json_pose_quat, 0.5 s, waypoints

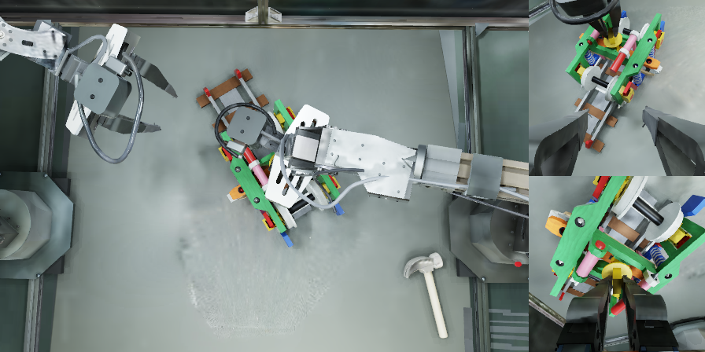R 108 -35 139, 10 24 -97, -92 40 1, 9. L 169 149 242, -20 -67 -71, -87 46 -19, 45. Camera -4 0 845, 13 -1 -99, 1 -100 1
{"right": {"position": [0.108, -0.035, 0.139], "rotation": [0.107, -0.542, 0.830, 0.075], "gripper": 0.009}, "left": {"position": [0.169, 0.149, 0.242], "rotation": [0.270, 0.445, -0.811, 0.267], "gripper": 0.045}}

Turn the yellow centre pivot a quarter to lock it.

{"right": {"position": [0.108, -0.035, 0.141], "rotation": [0.126, -0.375, 0.917, 0.053], "gripper": 0.000}, "left": {"gripper": 0.046}}
